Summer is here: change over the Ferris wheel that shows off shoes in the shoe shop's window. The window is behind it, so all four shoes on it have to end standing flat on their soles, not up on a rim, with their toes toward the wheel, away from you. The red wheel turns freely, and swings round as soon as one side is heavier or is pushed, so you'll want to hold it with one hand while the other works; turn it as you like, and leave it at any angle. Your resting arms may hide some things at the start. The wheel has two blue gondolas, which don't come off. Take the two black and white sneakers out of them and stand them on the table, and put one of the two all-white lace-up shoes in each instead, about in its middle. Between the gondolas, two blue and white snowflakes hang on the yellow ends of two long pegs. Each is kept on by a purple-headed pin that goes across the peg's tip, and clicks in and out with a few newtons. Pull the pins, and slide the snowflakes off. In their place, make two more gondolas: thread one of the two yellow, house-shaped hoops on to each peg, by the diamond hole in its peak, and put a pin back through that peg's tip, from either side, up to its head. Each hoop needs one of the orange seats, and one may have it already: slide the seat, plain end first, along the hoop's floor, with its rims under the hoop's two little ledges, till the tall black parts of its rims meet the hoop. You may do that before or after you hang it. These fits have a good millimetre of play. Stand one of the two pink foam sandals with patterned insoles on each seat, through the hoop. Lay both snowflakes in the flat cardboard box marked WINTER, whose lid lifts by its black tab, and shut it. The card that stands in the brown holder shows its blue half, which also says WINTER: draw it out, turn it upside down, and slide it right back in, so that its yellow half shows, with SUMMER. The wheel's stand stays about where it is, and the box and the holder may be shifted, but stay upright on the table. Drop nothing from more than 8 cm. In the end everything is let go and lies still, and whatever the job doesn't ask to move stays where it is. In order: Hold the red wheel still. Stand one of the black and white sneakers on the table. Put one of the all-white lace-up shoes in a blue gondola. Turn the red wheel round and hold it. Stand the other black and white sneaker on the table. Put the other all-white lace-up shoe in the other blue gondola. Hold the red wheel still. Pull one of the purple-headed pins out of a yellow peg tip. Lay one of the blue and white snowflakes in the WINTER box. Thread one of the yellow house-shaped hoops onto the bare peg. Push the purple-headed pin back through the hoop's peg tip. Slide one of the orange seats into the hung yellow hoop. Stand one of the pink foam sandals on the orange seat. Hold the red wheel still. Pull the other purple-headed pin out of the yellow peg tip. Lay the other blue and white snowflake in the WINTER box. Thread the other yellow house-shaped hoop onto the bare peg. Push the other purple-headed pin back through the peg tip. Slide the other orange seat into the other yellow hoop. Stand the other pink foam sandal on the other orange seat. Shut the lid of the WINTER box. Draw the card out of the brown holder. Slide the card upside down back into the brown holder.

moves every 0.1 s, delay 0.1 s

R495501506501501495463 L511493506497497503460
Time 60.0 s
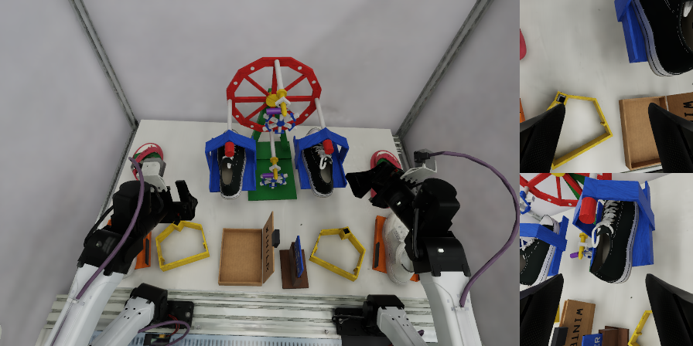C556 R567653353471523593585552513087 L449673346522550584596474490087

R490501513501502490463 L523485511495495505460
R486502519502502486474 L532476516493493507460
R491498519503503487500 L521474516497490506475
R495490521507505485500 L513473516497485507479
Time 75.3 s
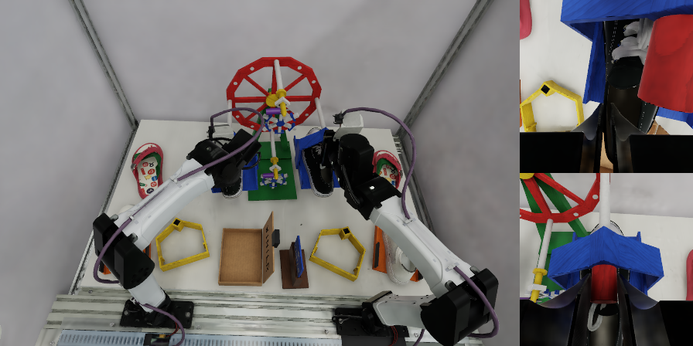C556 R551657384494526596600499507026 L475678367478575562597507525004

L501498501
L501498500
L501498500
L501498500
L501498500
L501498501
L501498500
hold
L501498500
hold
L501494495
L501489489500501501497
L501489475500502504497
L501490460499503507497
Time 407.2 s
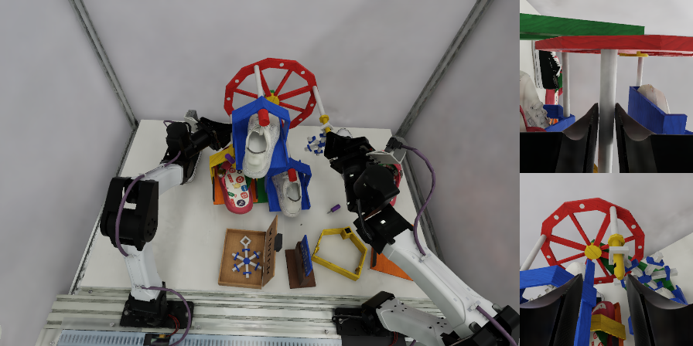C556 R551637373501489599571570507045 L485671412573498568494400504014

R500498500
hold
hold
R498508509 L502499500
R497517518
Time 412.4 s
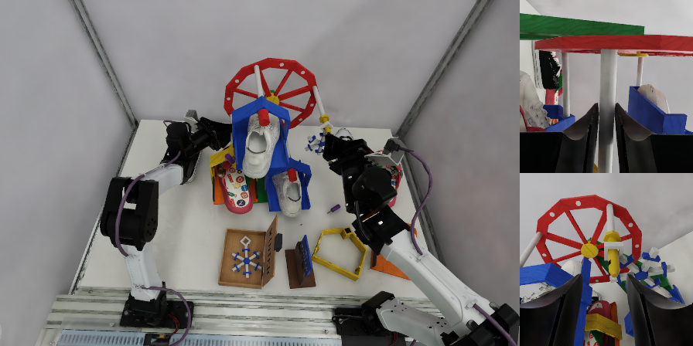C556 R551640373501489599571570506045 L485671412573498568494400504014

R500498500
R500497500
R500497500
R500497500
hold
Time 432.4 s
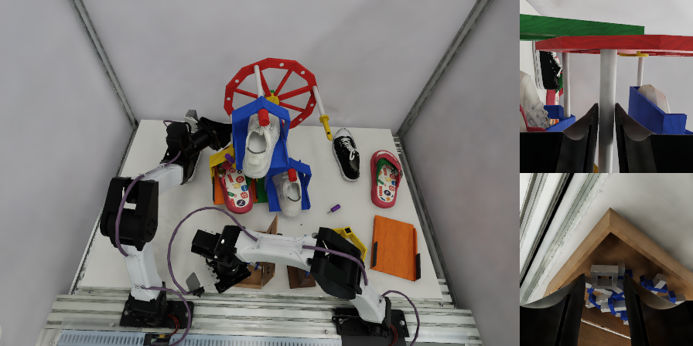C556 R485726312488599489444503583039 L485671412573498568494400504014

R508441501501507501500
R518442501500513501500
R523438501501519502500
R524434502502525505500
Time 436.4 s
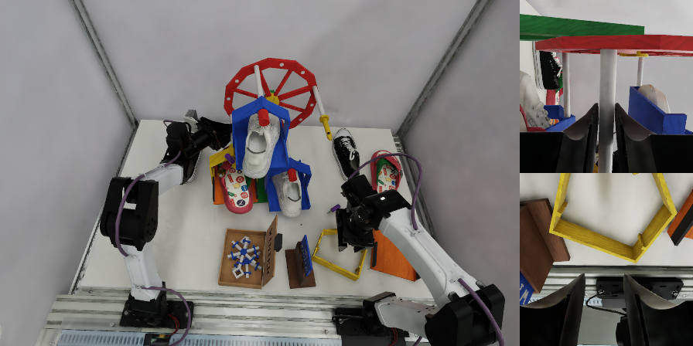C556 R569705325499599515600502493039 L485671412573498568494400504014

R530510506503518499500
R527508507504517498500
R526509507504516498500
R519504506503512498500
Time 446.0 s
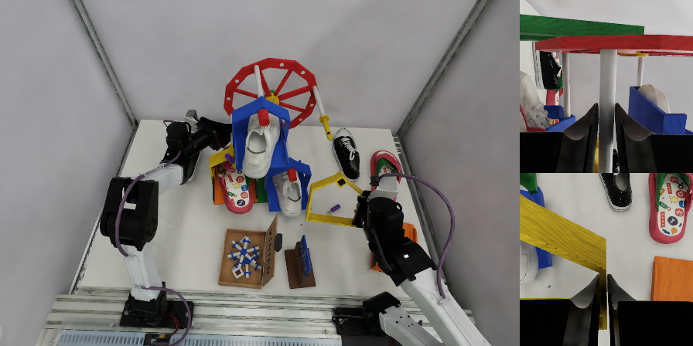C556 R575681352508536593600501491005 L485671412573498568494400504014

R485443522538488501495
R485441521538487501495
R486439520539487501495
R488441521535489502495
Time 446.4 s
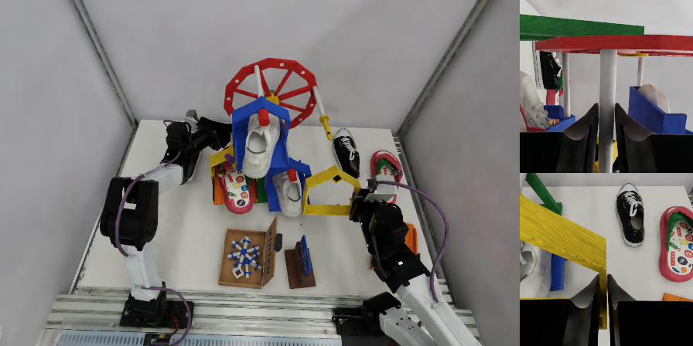C556 R571676357497514599600500503005 L485671412573498568494400504014

R488444521531491502495
R490449517526493502495
R492459515521495502495
R496464511517497503495
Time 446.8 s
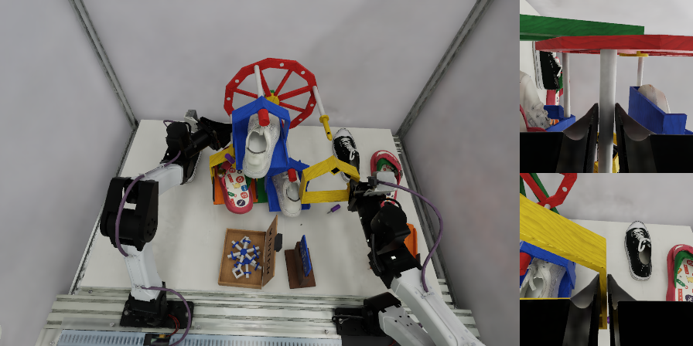C556 R569671364490499600599498510005 L485671412573498568494400504014

R498464509516498503495
R498466508514499503495
R499466507514499503495
R499465508513499503495
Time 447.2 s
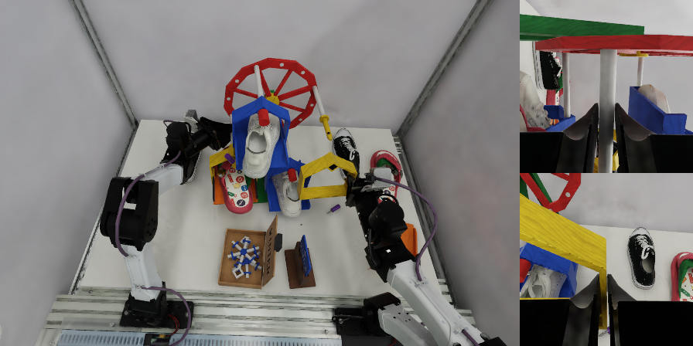C556 R568671367489498599599498511005 L485671412573498568494400504014

R499463508514500503495
R500462505514500503495
R499459503514500503495
R500457501515500503495
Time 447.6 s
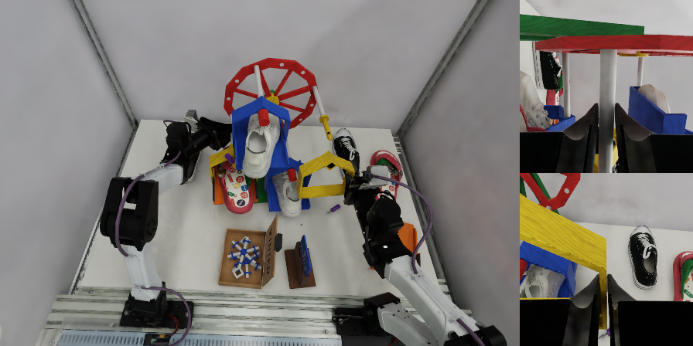C556 R568673369488499599599498512005 L485671412573498568494400504014

R500457500515500503495
R500457500514500503495
R500458500514500503495
R500461500513500503495
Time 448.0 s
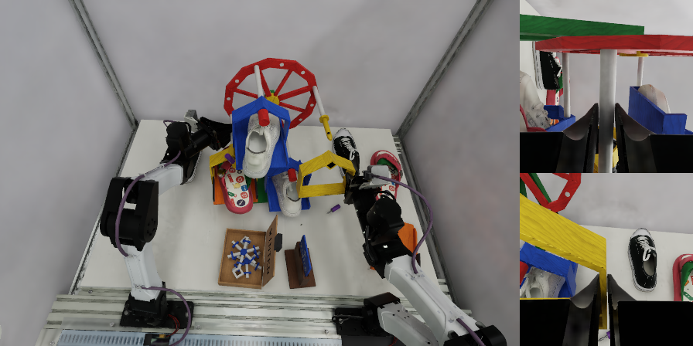C556 R568670369488496599599498512005 L485671412573498568494400504014

R501469499511500503495
R501480498507500502495
R501490499504500501495
R500498500
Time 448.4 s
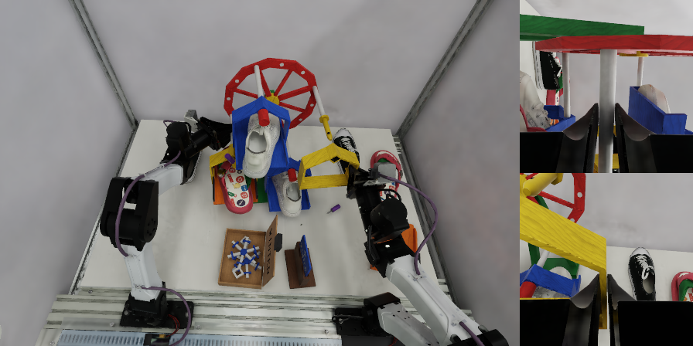C556 R568661369488485598599499512005 L485671412573498568494400504014

R500502501
R500504501
R500505501
R500505501
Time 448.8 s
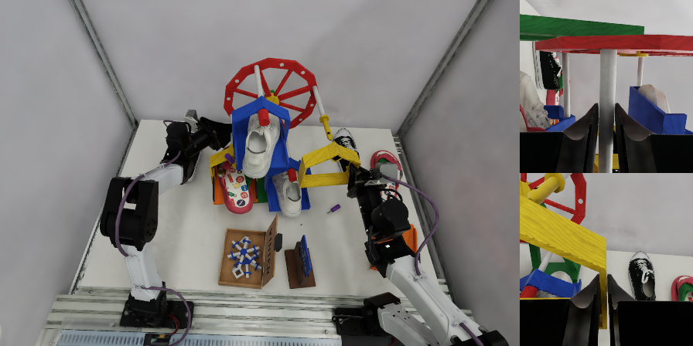C556 R568661369489484598599500512005 L485671412573498568494400504014

R500505501
R500505501
R500505501
R500505500
R500504500
R500503500
R500503500
R500503500
R500503500
R500503500
R500503503
R500503507
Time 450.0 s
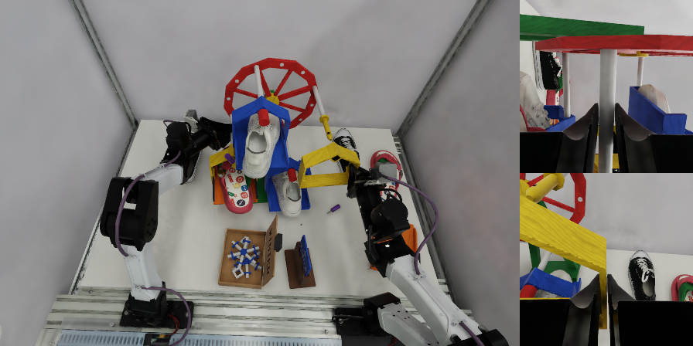C556 R568661369489485598599499512005 L485671412573498568494400504014

R500503506
R500499507
R500492507503500501495
R500490506504500501495
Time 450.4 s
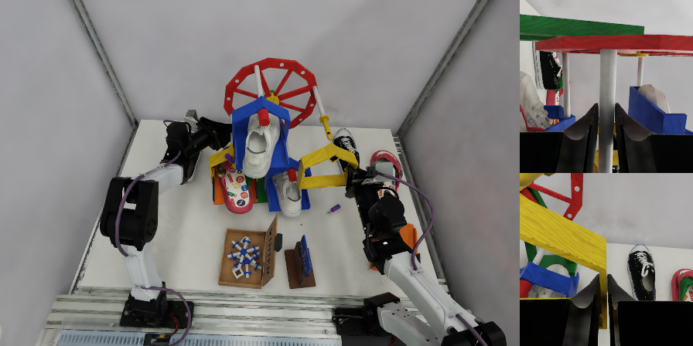C556 R568666371489489599599499511005 L485671412573498568494400504014

R499488508505500502495
R499484508506500502495
R499482507506499502495
R500481505506500502495
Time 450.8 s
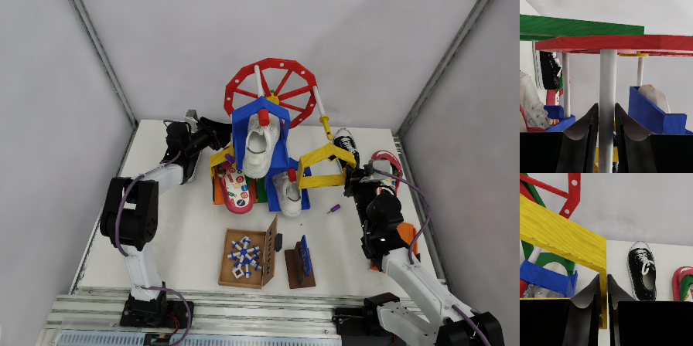C556 R568667374489491599599498510005 L485671412573498568494400504014

R499481502506499502495
R499482501506499502495
R499483501506499502495
R499484501506500502495
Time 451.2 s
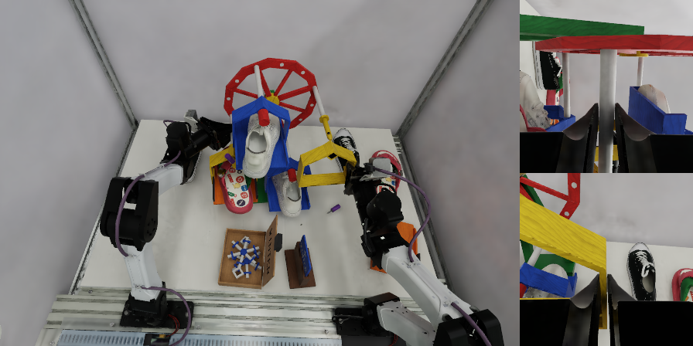C556 R568666374489490599599499511005 L485671412573498568494400504014

R499486501505500502495
R499490500504500502495
R500495500
hold
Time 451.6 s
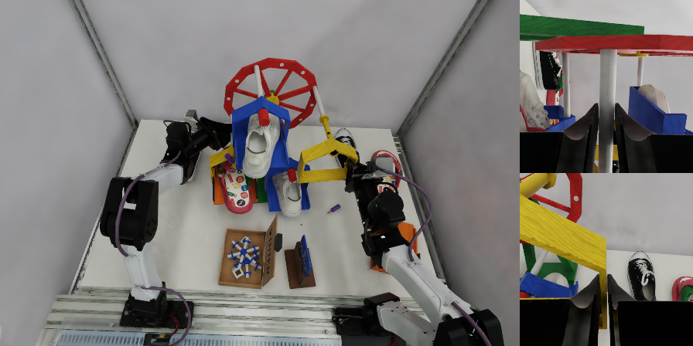C556 R568662375489485598599499511005 L485671412573498568494400504014

hold
R500503500
R500504500
R500504500
R500503500
R500503500
R500503500
R500503500
R500503500
R500502500
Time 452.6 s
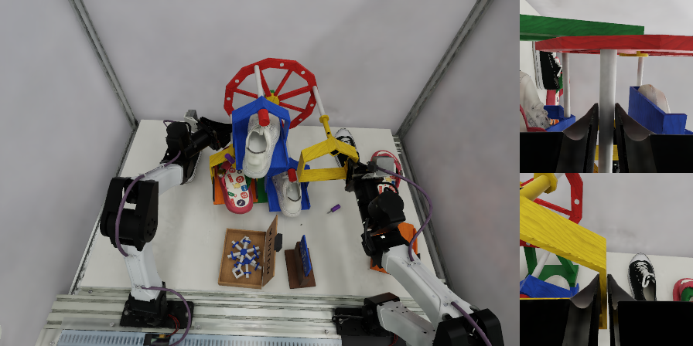C556 R568662375489484598599500511005 L485671412573498568494400504014

R500502499
R500502500
R500502500
R500502500
R500502500
R500502500
R500501502
R499500505499500499495
R499500507
R499498509
R499494510
R499494511
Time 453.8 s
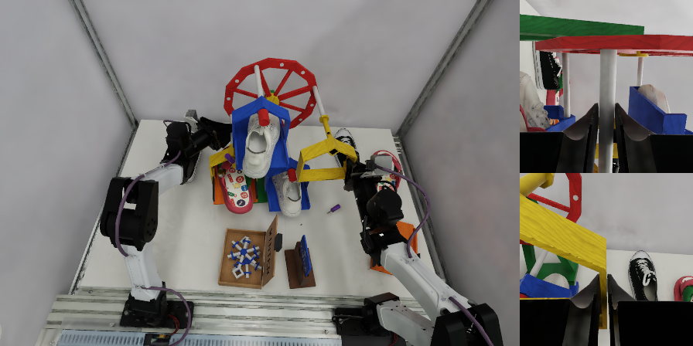C556 R568663377490486598599500510005 L485671412573498568494400504014

R499495508
R499497508
R499497508
R499497509
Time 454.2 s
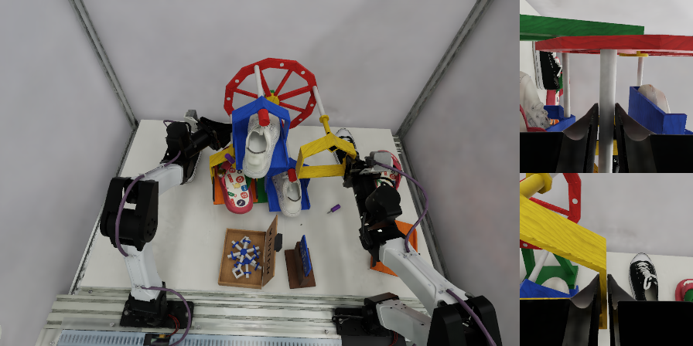C556 R567663379490485598599501510005 L485671412573498568494400504014

R499497510
R499498510
R499498509
R499498510
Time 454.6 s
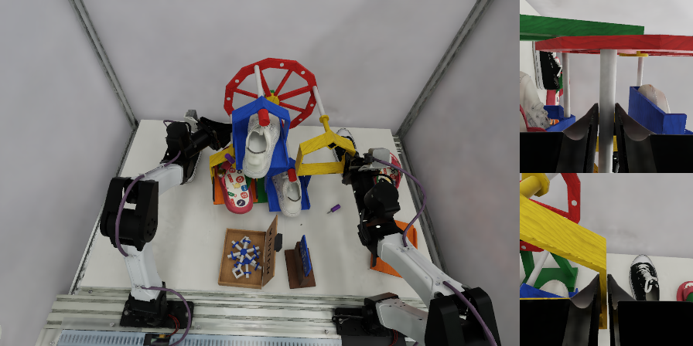C556 R567663381490485598599501510005 L485671412573498568494400504014

R499498510
R499498510
R499498510
R499498510
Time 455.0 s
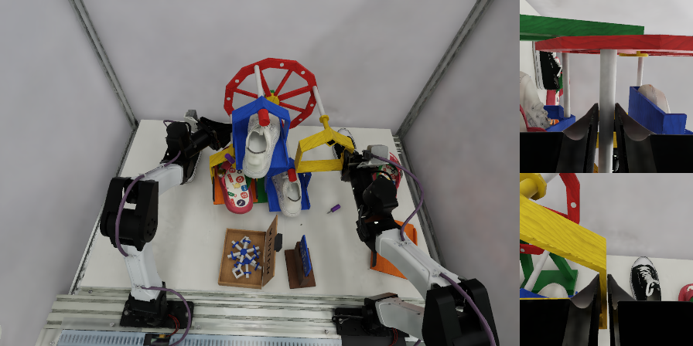C556 R567663384490485598599501510005 L485671412573498568494400504014

R499498509
R499498509
R499498510
R499498510
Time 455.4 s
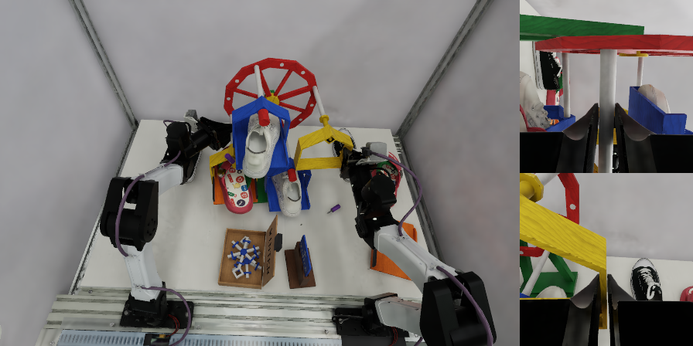C556 R566663386490485598599501510005 L485671412573498568494400504014

R499498510
R499499510
R499499509
R499499510
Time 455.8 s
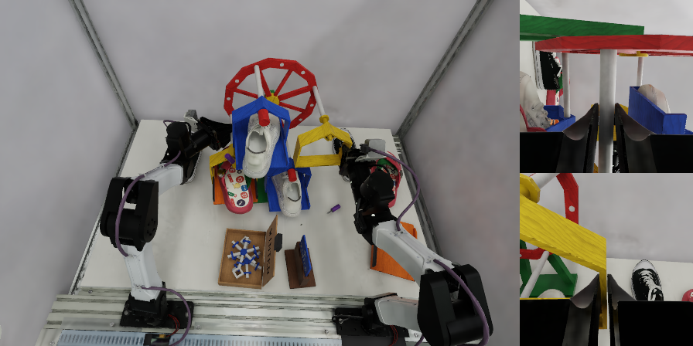C556 R566663389490485598599502510005 L485671412573498568494400504014

R499499510
R499499510
R499499510
R499499510
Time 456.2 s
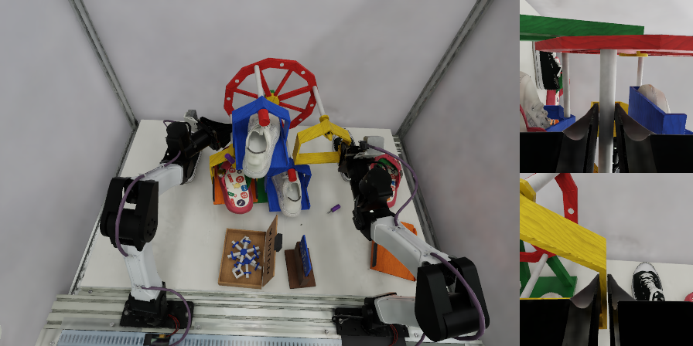C556 R566663391490485598599502510005 L485671412573498568494400504014

R499499509
R499499507
R500499504
R500499503
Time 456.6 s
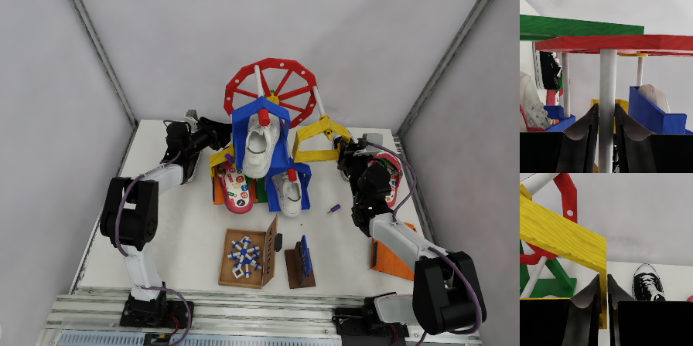C556 R566663393490485598599502510005 L485671412573498568494400504014

R500499503
R500499503
R500499502
hold
hold
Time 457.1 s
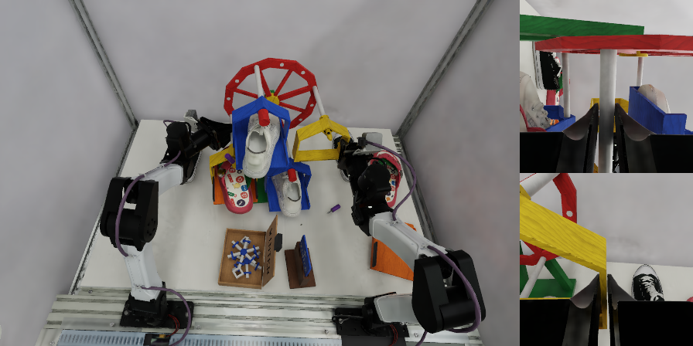C556 R566663394490485598599501510005 L485671412573498568494400504014

hold
hold
hold
hold
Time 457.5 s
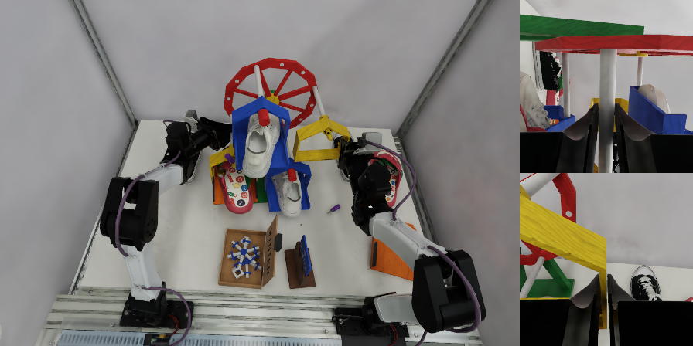C556 R566663394490485598599500510005 L485671412573498568494400504014

R499501500499500500530
R499501500499500500530
R499501500499500500526
hold
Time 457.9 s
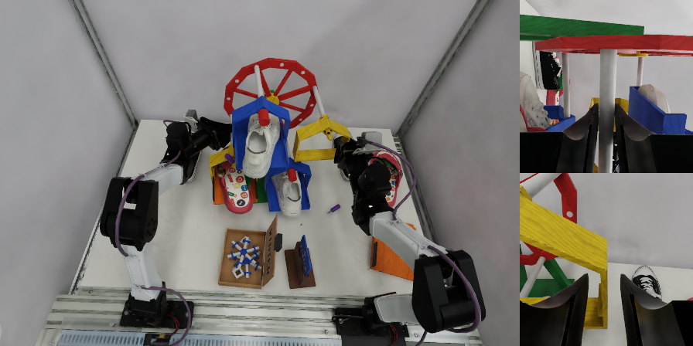C556 R566663394489485598599499511034 L485671412573498568494400504014

hold
hold
hold
R502501493
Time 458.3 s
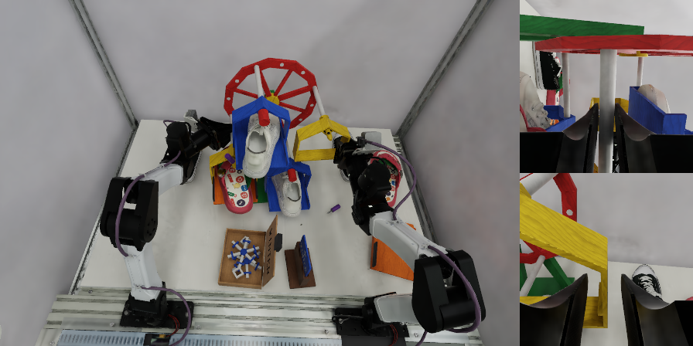C556 R566663394489486598599499511034 L485671412573498568494400504014

R503502487
R504505473
R506509461
R506516458496501502500
R506521463493502504500
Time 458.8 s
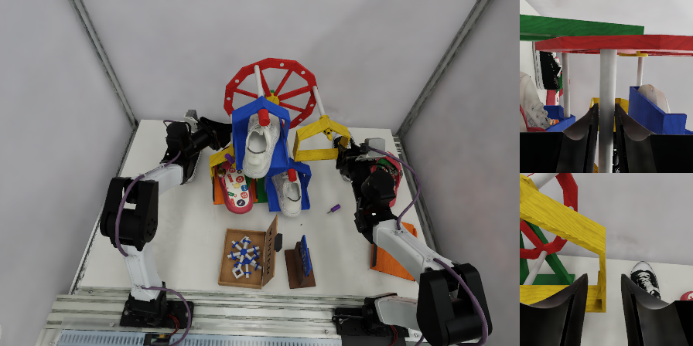C556 R567663385489485598599499511034 L485671412573498568494400504014

R505532475486503508500
R506545483480504511500
R507554490475505514500
R507559492472506515500
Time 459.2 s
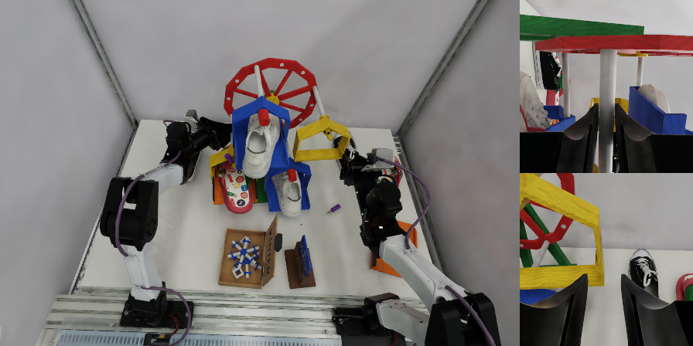C556 R569667380493494600599507508034 L485671412573498568494400504014

R509557492472506516500
R510552492473507517500
R511545494474508517500
R509541495475509517500
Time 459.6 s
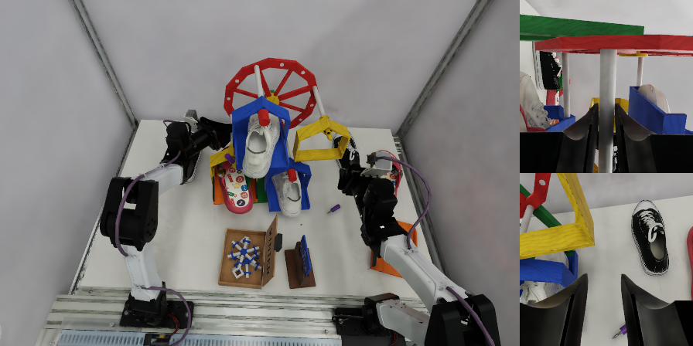C556 R571682378497519598598521499034 L485671412573498568494400504014

R507541495474509516500
R506542494473509516500
R506540493473509515500
R505538493474510514500
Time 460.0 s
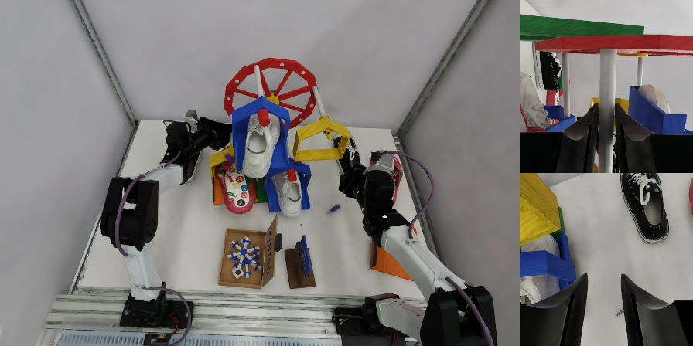C556 R574691378502541591594531484034 L485671412573498568494400504014

R504536492474511513500
R503535492474511512500
R504532491473512511500
R504531490473513511500
